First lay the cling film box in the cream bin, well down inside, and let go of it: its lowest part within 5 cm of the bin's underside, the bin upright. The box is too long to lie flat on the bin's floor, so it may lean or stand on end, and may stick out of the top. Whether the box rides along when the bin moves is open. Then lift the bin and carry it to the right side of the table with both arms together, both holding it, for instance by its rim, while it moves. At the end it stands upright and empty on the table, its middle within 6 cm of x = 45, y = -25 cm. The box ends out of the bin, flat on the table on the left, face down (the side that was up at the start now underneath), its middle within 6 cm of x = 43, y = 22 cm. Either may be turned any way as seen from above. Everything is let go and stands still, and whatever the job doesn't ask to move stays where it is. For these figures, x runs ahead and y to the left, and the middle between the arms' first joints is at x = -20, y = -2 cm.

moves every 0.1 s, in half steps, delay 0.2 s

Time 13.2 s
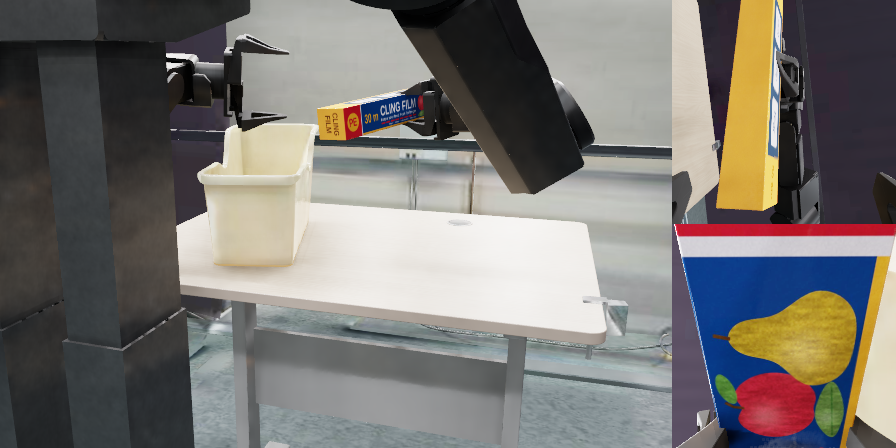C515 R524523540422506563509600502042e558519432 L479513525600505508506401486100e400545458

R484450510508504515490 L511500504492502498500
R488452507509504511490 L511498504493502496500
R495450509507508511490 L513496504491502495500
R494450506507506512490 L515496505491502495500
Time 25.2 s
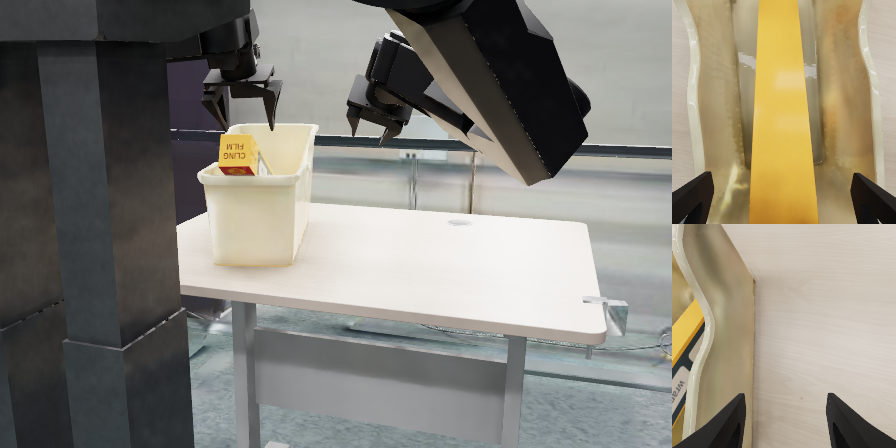C515 R510536532480574564595531494045e556513436 L460531527511591539599494488075e389490487

R435512499 L453522504511494485500
R450512499 L465518504510494488485
R464514502 L478510512512496489485
R465516500 L475520505507496490492
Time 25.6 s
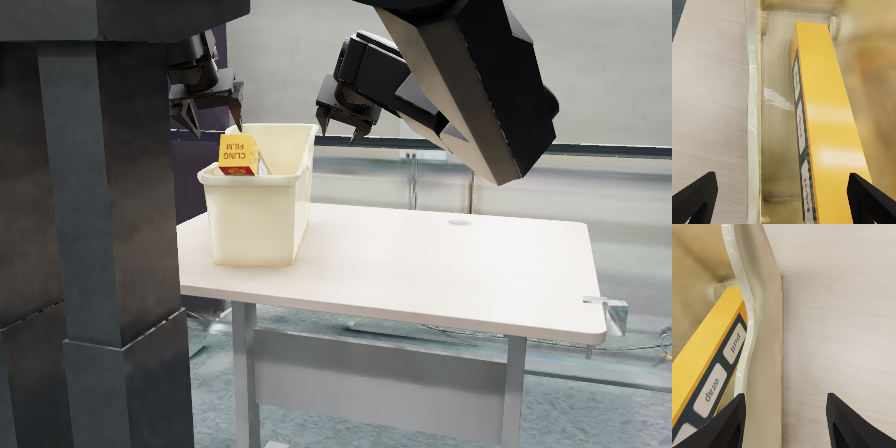C515 R498536532478573565595531496045e550514440 L448533532518584551598483493067e375500480

R461516498 L472524502504494493500
R469516499 L479514502504496493500
R480518498 L485510502504498495488
R482518499 L485512502504498495488
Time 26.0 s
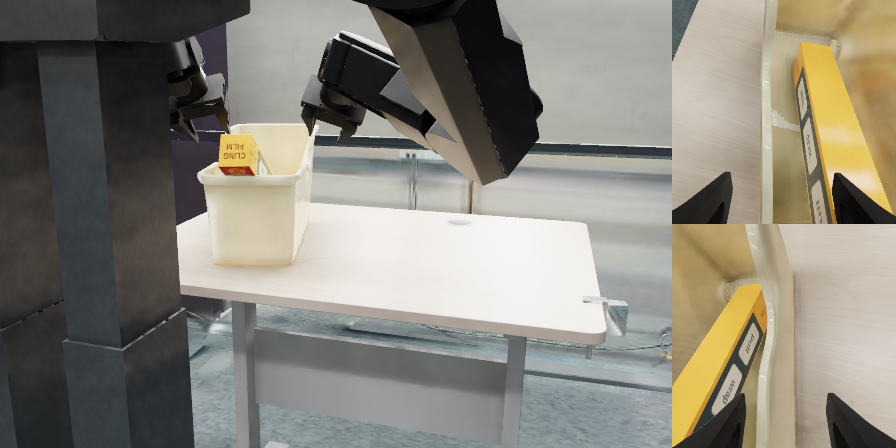C515 R492536533479573565595531496045e546514442 L445536534522579557597477495054e372507475

R480518498 L487514500503498497493
R478518497 L485516500503498497500
R480518496 L487514500503498497500
R486518498 L487512500
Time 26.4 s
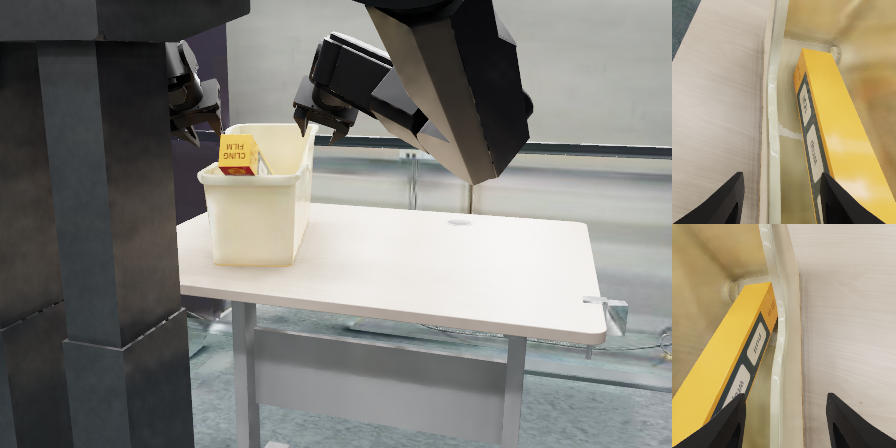C515 R489537533479573565595531496045e544515443 L444538535524576560596474495041e370511473

R490516497 L492508500
R495516496 L494502500
R497516497 L492502500
R497516497 L494502500
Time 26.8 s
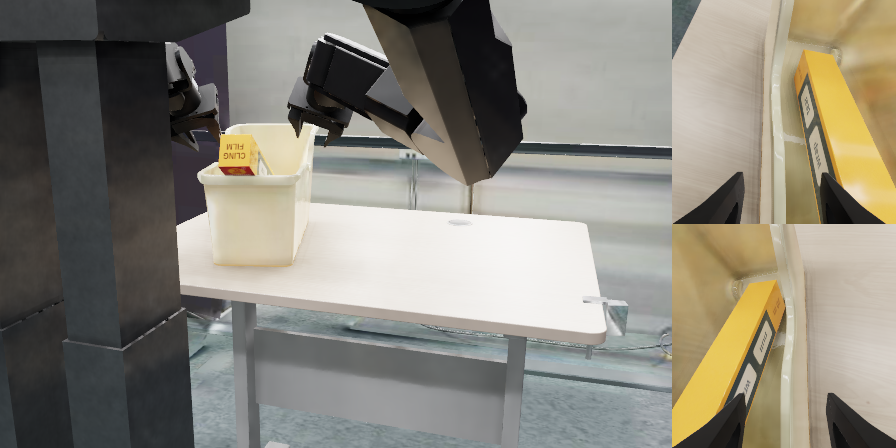C515 R487537533479573565595531496045e542515444 L443539535525575561596472495041e369513471

R497514497 L492502500
R497512497 L492502500
R496504499 L494502500
hold
hold
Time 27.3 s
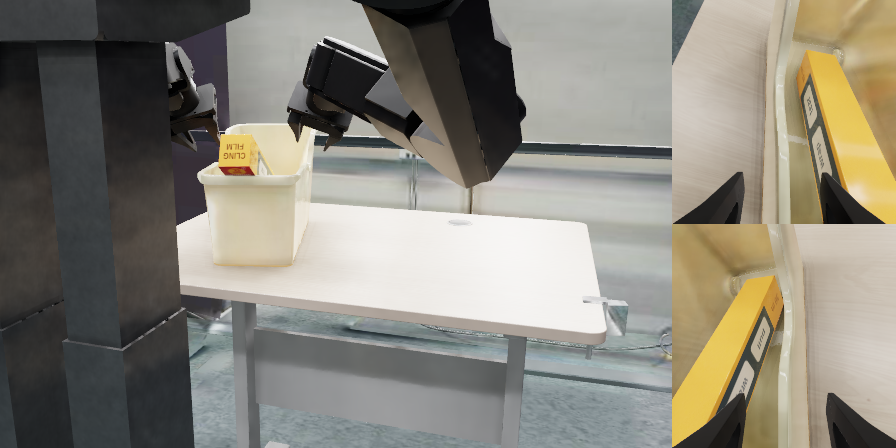C515 R487539533479574564595531496045e542516444 L442540535524575561596473495041e369513471

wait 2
R499510504 L504508501
R496518507 L505516504496502499500
R491534510500500500495 L511532505492502500500
R486544512500500500495 L510540514489500501500
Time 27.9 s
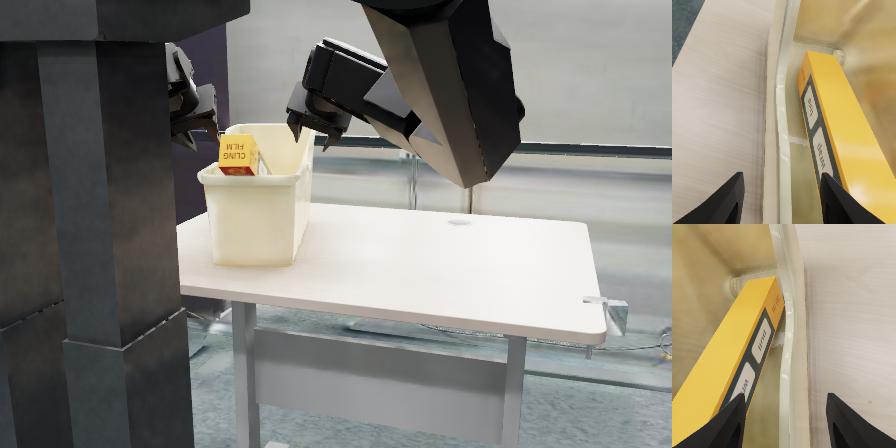C515 R486540533479573565595531496045e541516444 L443540535525575561596472495041e369513471

R486550512498502501495 L517546514487502500496
R488550513 L522548511487504500500
R493538510 L515542507489502501500
R498530508 L511534505492500500500
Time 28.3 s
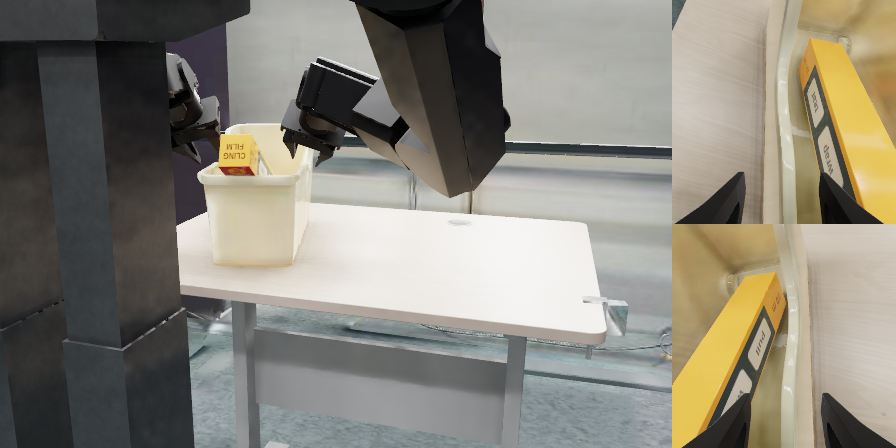C515 R484547536479573565595531496038e538519444 L444546538526578556596472494039e370514471

R501516504498502499462 L512522502494502500463
R499506502498500501462 L511514499496500501463
R498498501499500502478 L509506499498500499478
R502498501500500500491 L504506499498500499493
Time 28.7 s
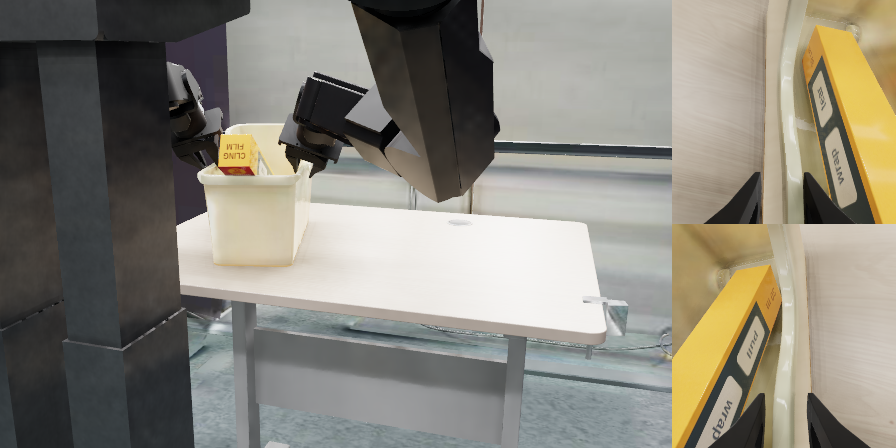C515 R483552537480573565595531495016e535520444 L445551539527581553596472495015e372516471

R502496501500500500491 L504506499498500499493
R502496501500500500491 L502506499498500501493
R502486501 L504496499
R502478501 L506486500
R504464499 L507470498
R506450500 L509452499
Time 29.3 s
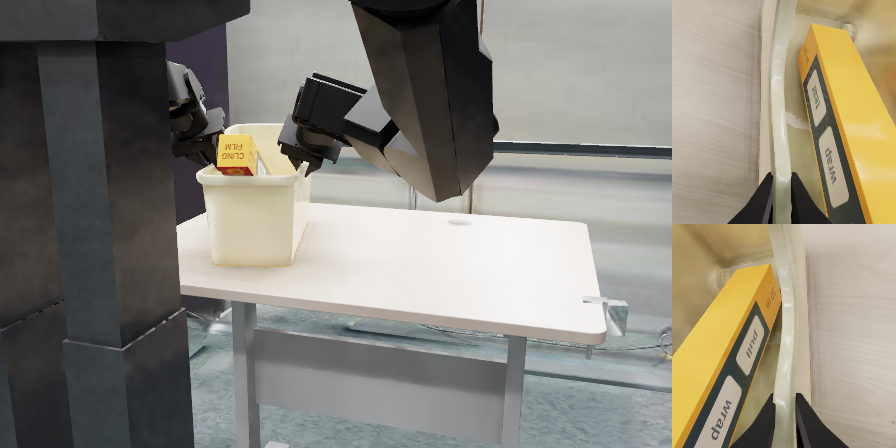C515 R483552537480574564595530495010e535520444 L445551538527581552596472495008e373515472

R503434503 L510438503
R505422506508498502491 L513428506509502499493
R503422509510498501491 L513428506511504497493
R501424511512498502491 L510432507511504497493
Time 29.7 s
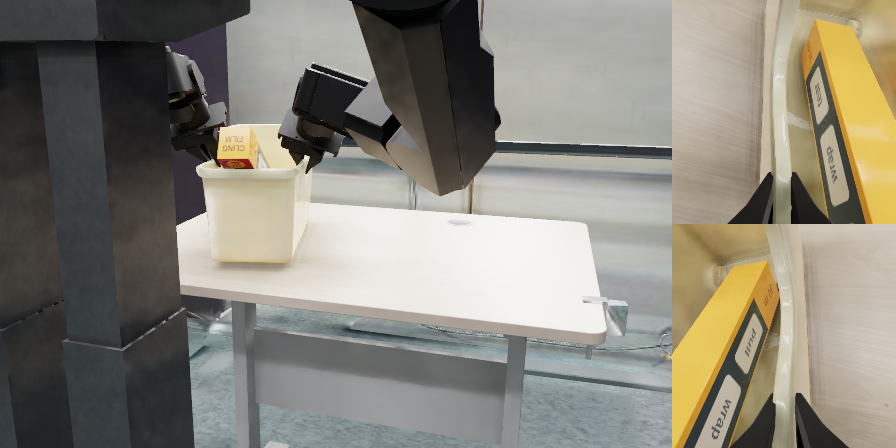C515 R483550535480577561595530493010e535518445 L446548537525584548596473498008e374513474

R498442508510498503491 L506450506509502499493
R498454508510498503491 L506460506509502499493e501496502
R496460507508498502491 L506466506509502499493e500500500
R500462508508498500491 L506470508509502497493
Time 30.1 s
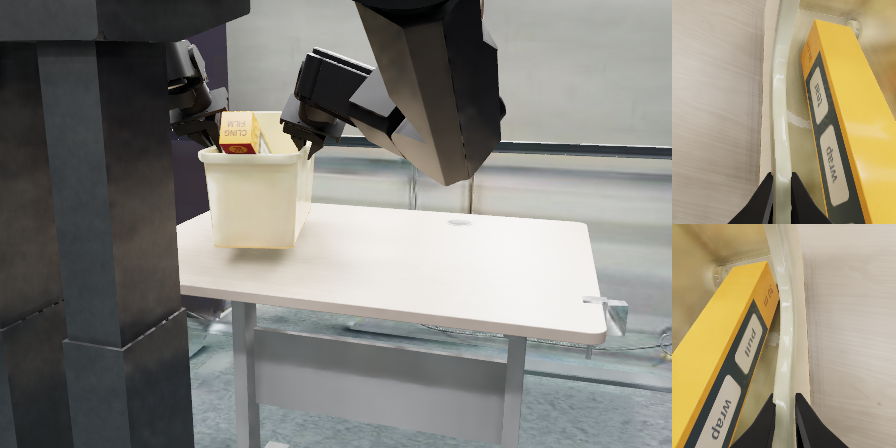C515 R484544536480577561595530493010e537515446 L446542537525584548596473497008e374510475

R500464508508498502491 L506472508507502496493
R500464508508498502491 L504472507507500496493
R500468506508498502491 L505476506507500496493
R499476504 L503484503505502497493
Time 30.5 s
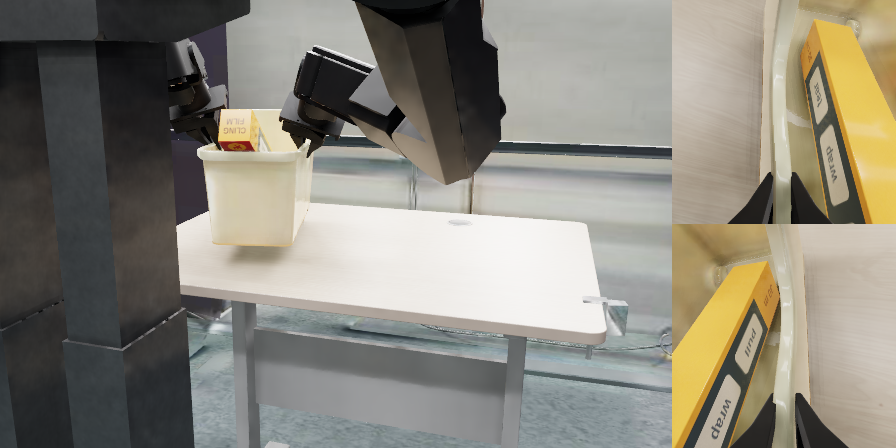C515 R484543536480576562595530493010e537515446 L446541537525583549596473497008e374510475

R498484501 L501492502
R498490501
R498492501
R498492501
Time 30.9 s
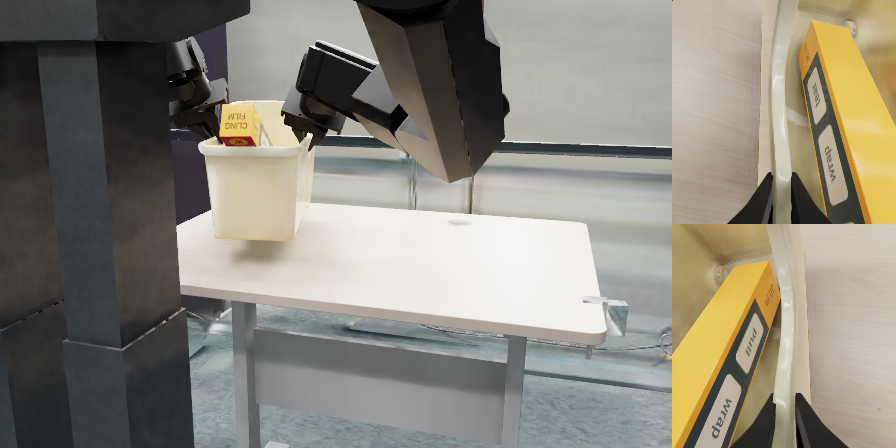C515 R484541536480575563595531494010e538515446 L447539538527582551596472495008e374510475

R498494501
R499494502
R499496502
hold
R514496494500504500491 L513502498499504502493
R527498485500510500491 L526502496499508502493
R544498472500516500491 L550504492500514500493
R560506462500518500491 L569510488499520502493
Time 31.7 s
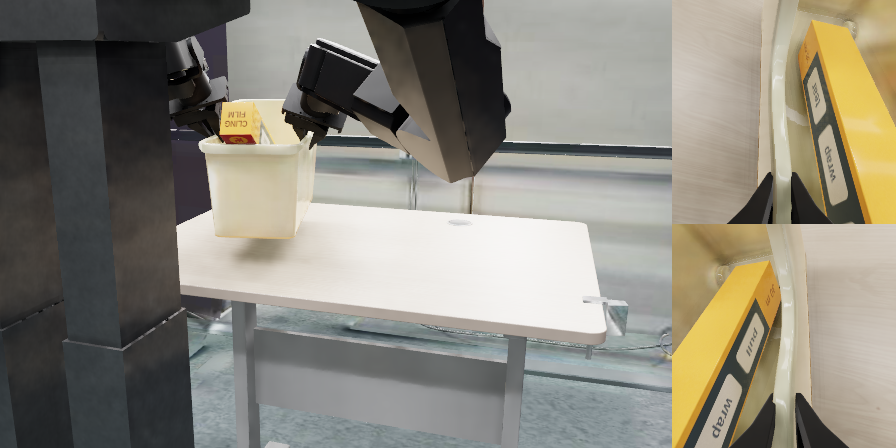C515 R485539536480574564595531493010e539515445 L448537538528581551596471494008e374510476

R542514473498512499491 L550516488498514501493
R540512472498512501491 L549514490498514501493
R548510467500518500491 L555512490498518501493
R558510461500520500491 L569510488498520501493
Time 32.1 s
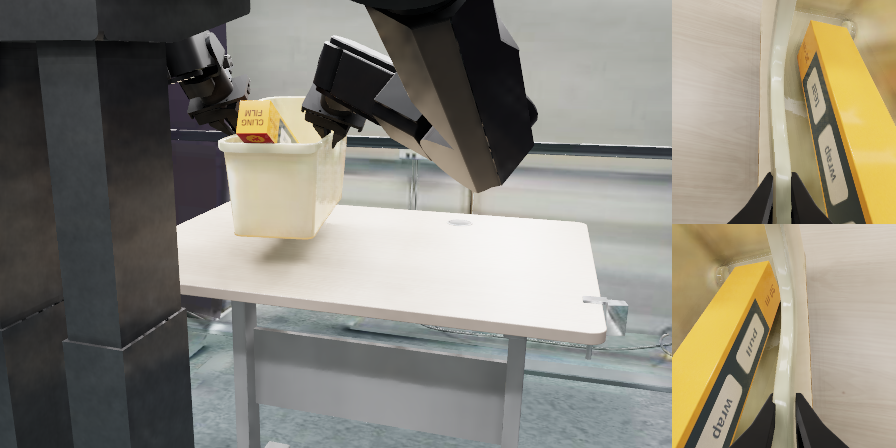C515 R495539531488574566594531483010e546517441 L458537536534581549594471483008e380510478

R565514459498520499491 L577514486497520503493
R562512461498520499491 L577512488497522503493
R562512461498520499491 L574512489498522501493
R560512460498520499491e525522466 L577512488496520501493e555510511
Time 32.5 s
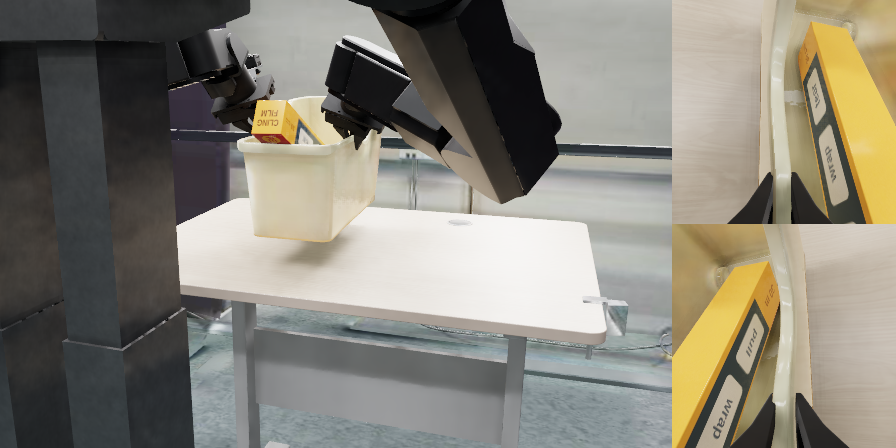C515 R507538524497574567590531470010e551519437 L471537535540580545591472470008e386509481

R560514460498520499491e523524465 L577514488495520503493e558510509
R560516462499520502491 L576514490496520501493
R559512464500520500491 L576510490496520501493
R557508465500520500491 L576508490498520501493
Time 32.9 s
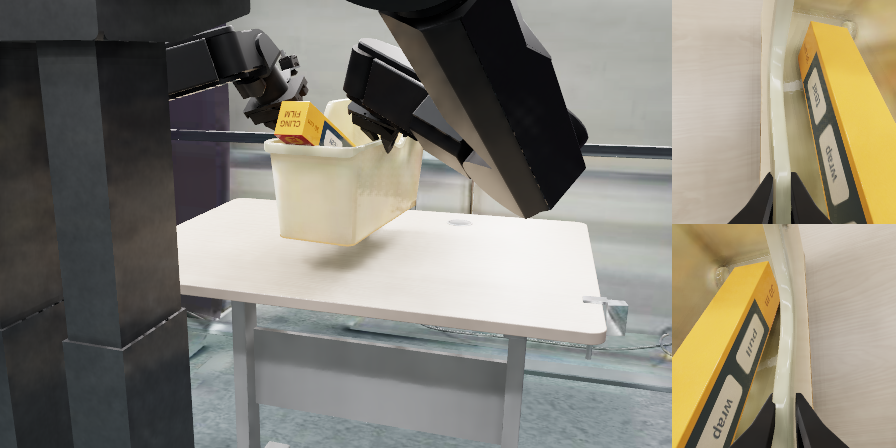C515 R519539517507574567585531457010e557521431 L486537533546581538585472456008e396510483

R559510466498520499491 L578510490498520501493
R537512476498512499491 L551514491495512503493
R537514476498512499491e506518479 L551514491495512503493
R546514472498518499491e505522476 L561512492496516501493
